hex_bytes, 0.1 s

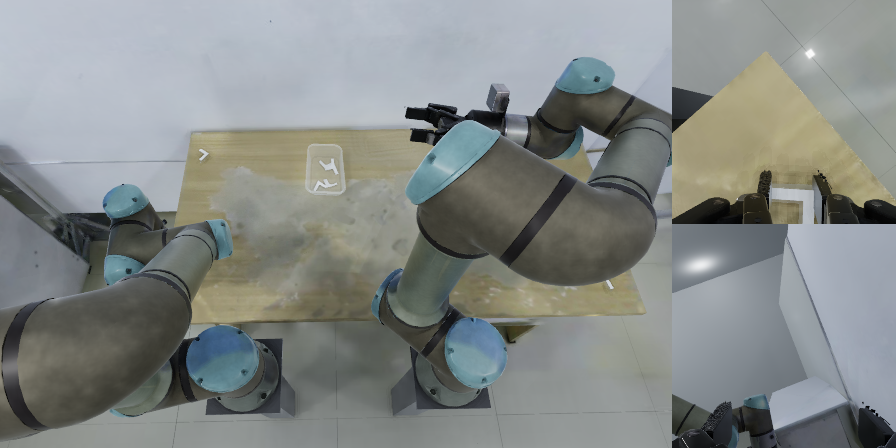R 135 592 541, -99 -10 6, 2 37 93, 87. L -389 970 369, 4 99 -14, -76 12 63, 32. Camera 994, 0 88 48, 100 0 0

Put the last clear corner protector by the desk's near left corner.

8008008008008008000087FD80480C800800800FED
